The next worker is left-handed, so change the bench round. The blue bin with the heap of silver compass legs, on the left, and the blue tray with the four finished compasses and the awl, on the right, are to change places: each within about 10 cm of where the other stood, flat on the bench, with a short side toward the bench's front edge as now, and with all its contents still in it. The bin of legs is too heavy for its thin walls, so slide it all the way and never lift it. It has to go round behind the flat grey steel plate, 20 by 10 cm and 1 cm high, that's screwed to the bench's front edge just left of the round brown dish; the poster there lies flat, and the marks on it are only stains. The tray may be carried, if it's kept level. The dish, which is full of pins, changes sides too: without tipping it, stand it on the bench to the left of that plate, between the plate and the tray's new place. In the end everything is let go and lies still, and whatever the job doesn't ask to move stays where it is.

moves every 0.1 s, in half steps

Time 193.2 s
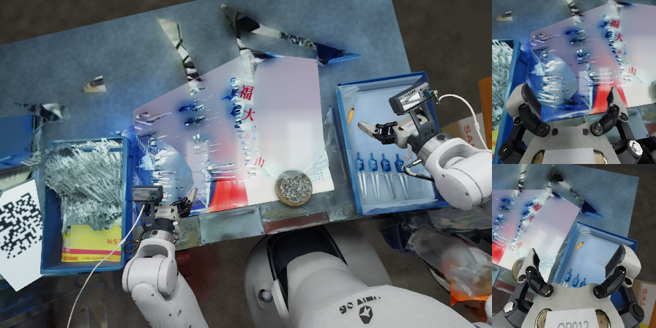C582 R565668302461557573589502545127e650671224 L431691258499557582600499502126e464683141

L488502505498500501495
L477504508498500501495
L447506518493500504481
L424510526488500505483
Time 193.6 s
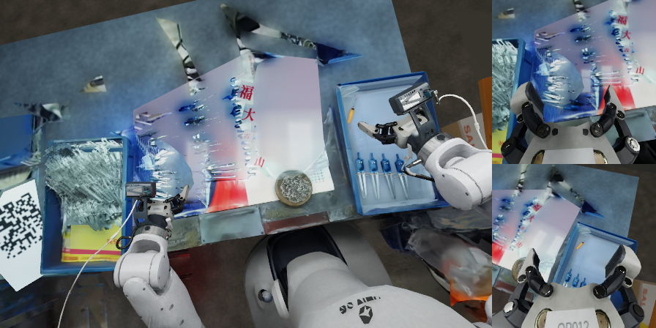C582 R565668302461557573589502545127e650671224 L424693260497560580600501502113e460682145

L400510536486500506469
L390514541486500506478
L384514541485500508466
L384516541483500508477
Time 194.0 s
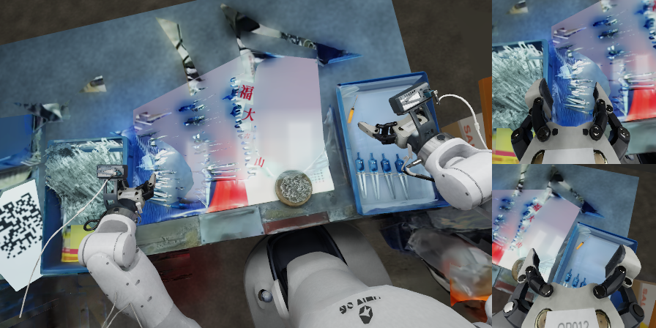C582 R565668302461557573589502545127e650671224 L402696267494568573600507502074e446675157

L398514537486500506471
L409512534488500505482
L437510523491500504484
L460506516493500502492
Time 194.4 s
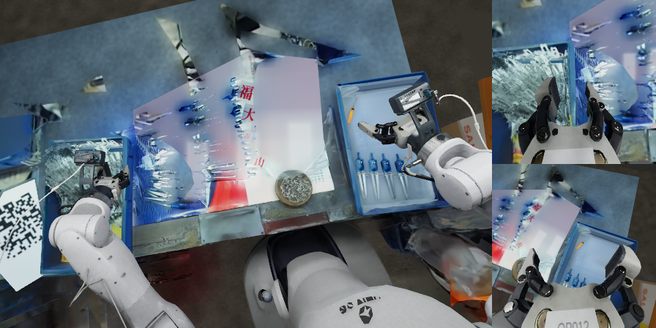C582 R565668302461557573589502545127e650671224 L386698273492573568599510501049e439666169

L483502510
L494500505
hold
hold
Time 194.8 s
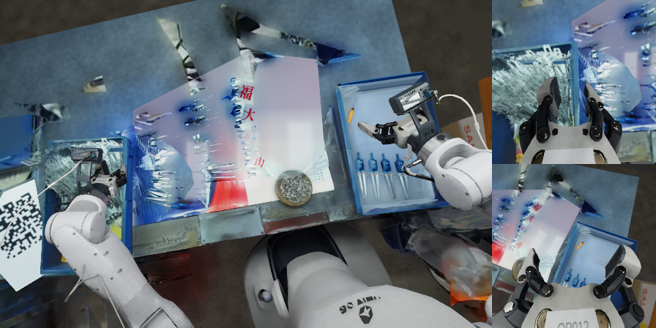C582 R565668302461557573589502545127e650671224 L384699274492574567599511501045e438665171

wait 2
L501510504
L500520508
L501544517
L503560526501498498500
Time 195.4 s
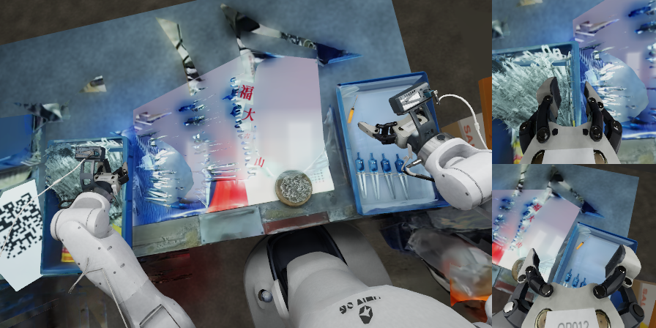C582 R565668302461557573589502545127e650671224 L383704276491574567599511501045e438664173

L505562524499498498485
L505554520499500498485
L504534516501500498483
L504522507500500500491
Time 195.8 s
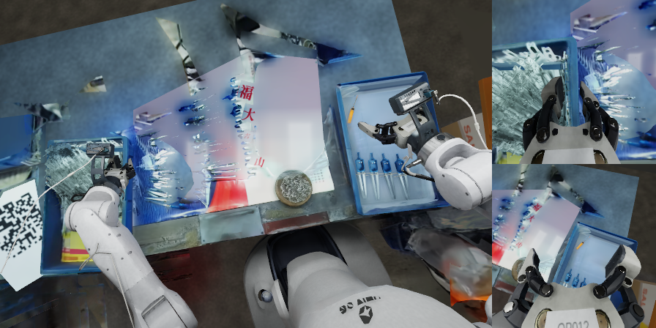C582 R565668302461557573589502545127e650671224 L383712280491573567599511502026e439664176

L503510503500500500473
L504510499499500498477
L504508499499500498488
L501506498
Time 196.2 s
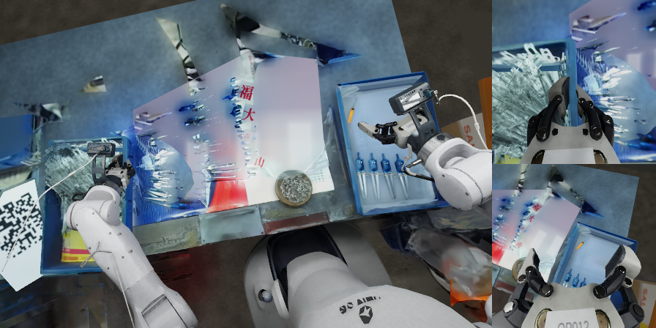C582 R565668302461557573589502545127e650671224 L384713280492573568599510501004e439664177

L501506498
L501506498
L501506498
L501506498
L501506498
L501506498
L501506498
L501506498
L501506498
L501506498
L501506498
L501506498
L501506498
L501506498
L501506498
L501498502
L502492507502500501498
L505486512506502500498
L506480516508502500498
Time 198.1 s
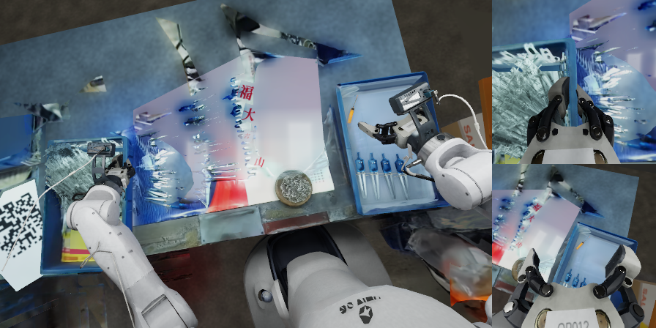C582 R565668302461557573589502545127e650671224 L384713280491573567599510501004e439664177

L507472521511504499498
L507466525511504499498
L511468528511504499498
L516468532510502501497
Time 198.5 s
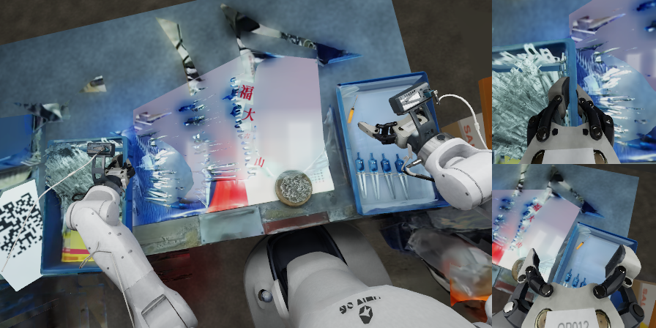C582 R565668302461557573589502545127e650671224 L384713281492573568599510501004e439664177

L519468535510502501497
L525468536511504499497e496494505
L525470536509504498497e496492505
L526470539508506500497
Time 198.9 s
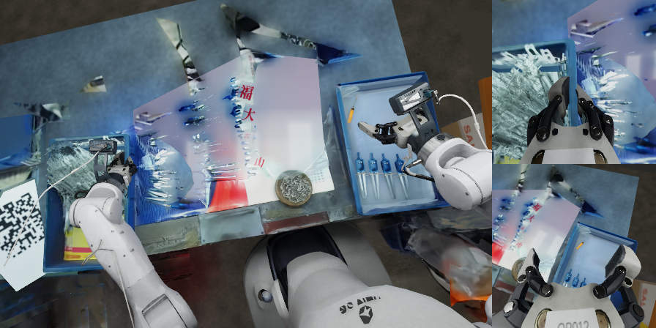C582 R565668302461557573589502545127e650671224 L386713283491573568599510502004e439663177

L526468539510506501498
L526468539511504499497
L528468539511504499497
L530468540509504498497
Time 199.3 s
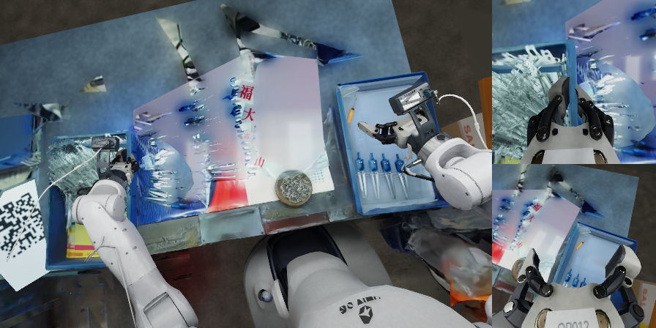C582 R565668302461557573589502545127e650671224 L387712285491573568599510502004e440664178

L530470540509506498497
L528468539511506499497
L528470539511504499497
L528470539511504499497
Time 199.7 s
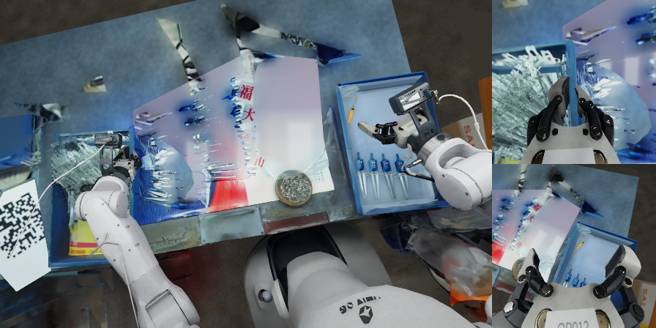C582 R565668302461557573589502545127e650671224 L389712287491572568599510502004e441664180

L532468540511506499497
L532470540508506500497
L530470540508504500497
L531470538509504498497
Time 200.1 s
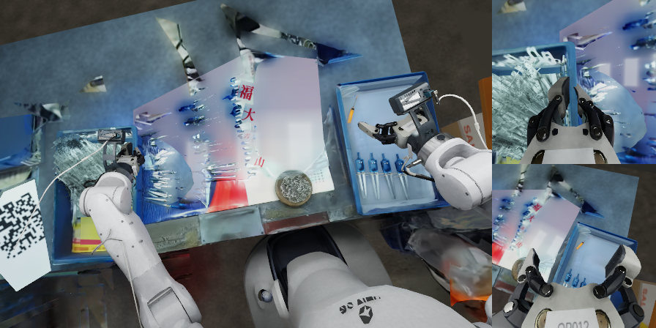C582 R565668302461557573589502545127e650671224 L392712290491572568599511502004e441664181

L531472536509506498497
L531470538509506498497
L533470539509506498497
L533472539509504498497
